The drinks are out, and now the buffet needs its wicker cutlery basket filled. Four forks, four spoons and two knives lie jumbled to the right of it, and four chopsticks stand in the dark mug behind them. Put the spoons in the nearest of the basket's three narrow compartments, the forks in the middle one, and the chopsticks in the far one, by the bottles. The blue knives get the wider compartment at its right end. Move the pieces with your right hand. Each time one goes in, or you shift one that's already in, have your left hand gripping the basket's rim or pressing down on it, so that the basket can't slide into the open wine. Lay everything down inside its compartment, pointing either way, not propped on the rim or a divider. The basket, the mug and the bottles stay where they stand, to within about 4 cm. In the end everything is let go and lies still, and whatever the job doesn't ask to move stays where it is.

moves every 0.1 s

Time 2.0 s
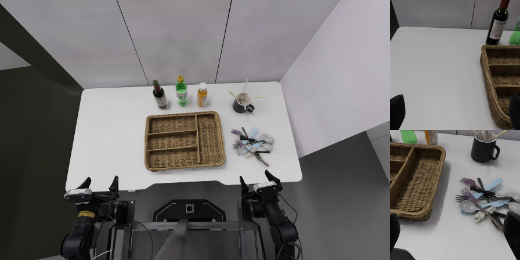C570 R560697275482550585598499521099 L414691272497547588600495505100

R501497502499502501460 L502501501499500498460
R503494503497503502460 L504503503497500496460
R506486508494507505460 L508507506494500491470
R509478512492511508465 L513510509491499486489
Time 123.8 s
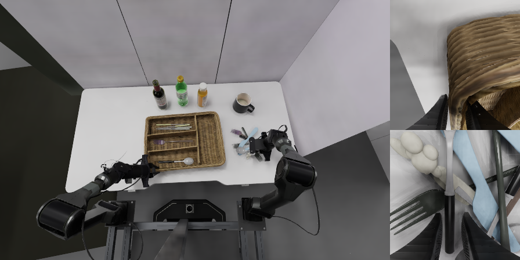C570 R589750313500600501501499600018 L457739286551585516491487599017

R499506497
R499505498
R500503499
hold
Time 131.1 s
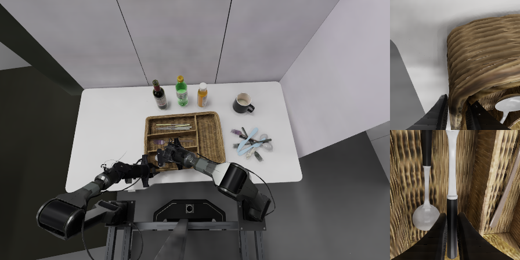C570 R485738305507598520486481597009 L457739286551585516491487599017

R501518501
R501517501
R501516501
R501516501
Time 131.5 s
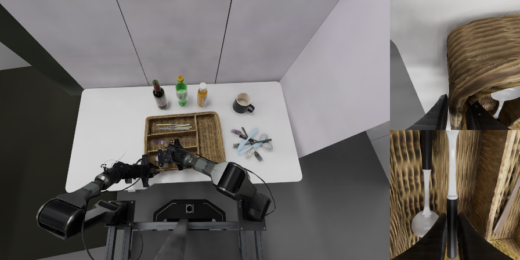C570 R485741305507598520486481597009 L457739286551585516491487599017

R501516501
R501513501
R501510501
R501508501
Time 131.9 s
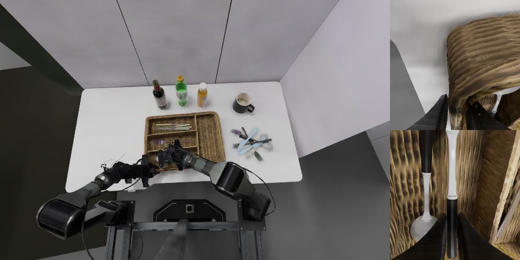C570 R485743305507598520486481597009 L457739286551585516491487599017

R501507500
R501507500
R501507500
R501506500
R500504500
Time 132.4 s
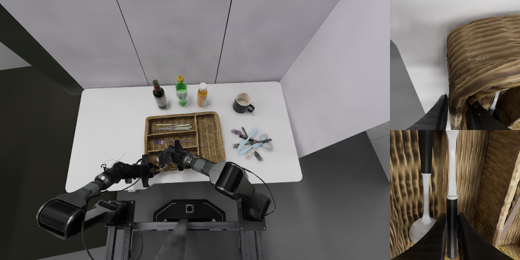C570 R485745305507598521485481597009 L457739286551585516491487599017

hold
hold
hold
hold
R501500500500500499514
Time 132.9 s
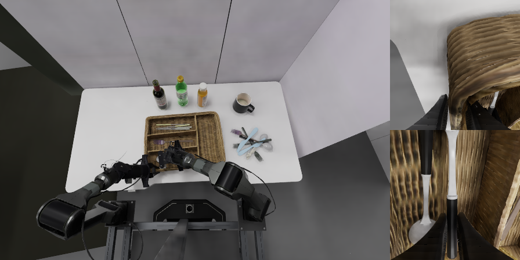C570 R485745305507597521485480597010 L457739286551585516491487599017

R500500500500500499514
R500500500500500499510
hold
hold
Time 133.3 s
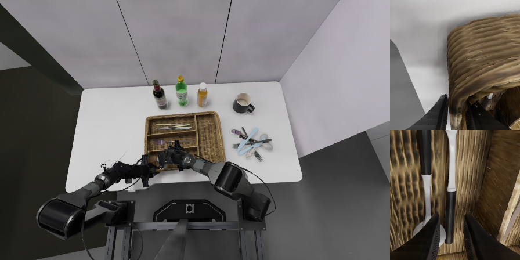C570 R485745305508597521485480597022 L457739286551585516491487599017

hold
R500494501
R500490501
R500480500
